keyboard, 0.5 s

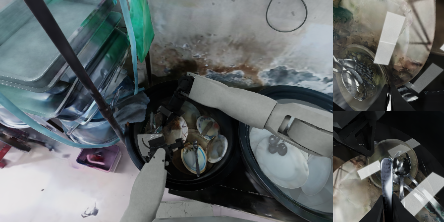R -6 686 324, -44 72 -53, -79 -5 61, 12. L -35 740 224, -9 92 38, 31 39 -87, 5. Base. Head -3 60. Camera 1511, 0 87 49, 100 0 0

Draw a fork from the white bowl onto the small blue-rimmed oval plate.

R> d51 f1 w18 q7 j1 x7 L> x2
